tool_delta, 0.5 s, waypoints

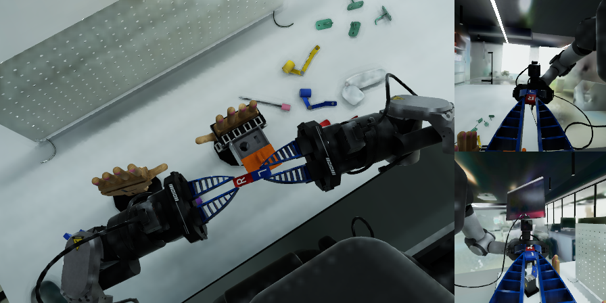R 69 711 109, -90 -29 -32, -34 2 94, 15. L 4 713 84, 86 -34 38, 38 -8 -92, 15. Camera 1055, 0 98 20, 100 0 0

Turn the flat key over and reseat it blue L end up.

R498500499500500500492 L500500500500500500515
